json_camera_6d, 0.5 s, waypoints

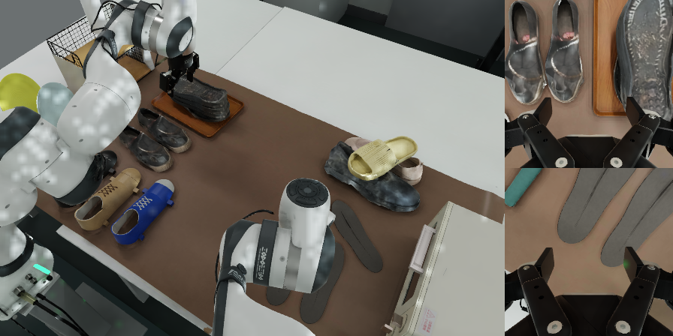R 94 248 857, 0 60 80, 100 -7 6, 74. L -229 -253 1143, -15 51 85, 59 -64 49, 87. Camera 965, 1 -60 -80
{"right": {"position": [0.094, 0.248, 0.857], "rotation": [-0.092, -0.795, 0.600, 0.996, -0.071, 0.059], "gripper": 0.074}, "left": {"position": [-0.229, -0.253, 1.143], "rotation": [-0.794, -0.574, 0.201, 0.588, -0.641, 0.492], "gripper": 0.087}}

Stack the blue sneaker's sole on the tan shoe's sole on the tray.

{"done": true}
